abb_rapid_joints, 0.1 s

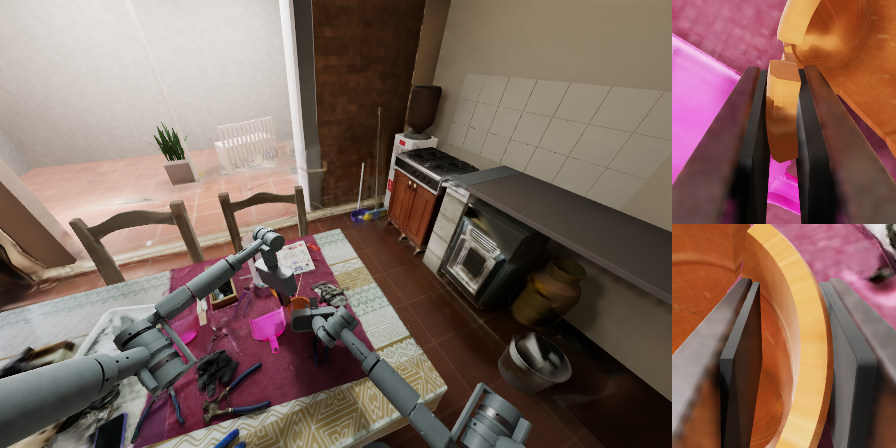R joints 132 -106 -132 -56 -10 50 43, 569 103 84, 70 25 -67, 21 -97 -14, 18. L joints -134 -90 134 -66 -34 95 -7, 571 191 118, -9 -12 -99, -54 -83 15, 8. Base. Camera 70 1 862, 80 1 -60, 1 -100 0
T_ROB_R: MoveAbsJ [132.1,-105.7,-132.5,-56.2,-9.5,50.0,43.2], vmax, fine, tool0;
T_ROB_R: g_MoveTo 18.1;
T_ROB_L: MoveAbsJ [-134.5,-90.2,133.7,-66.3,-34.3,95.1,-7.4], vmax, fine, tool0;
T_ROB_L: g_MoveTo 7.7;
Set_base [0.0,0.0,0.0];

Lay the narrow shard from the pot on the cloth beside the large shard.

T_ROB_R: g_MoveTo 0.0;
T_ROB_L: MoveAbsJ [-135.5,-89.2,132.9,-68.9,-35.4,98.1,-7.9], vmax, fine, tool0;
T_ROB_L: g_MoveTo 2.5;
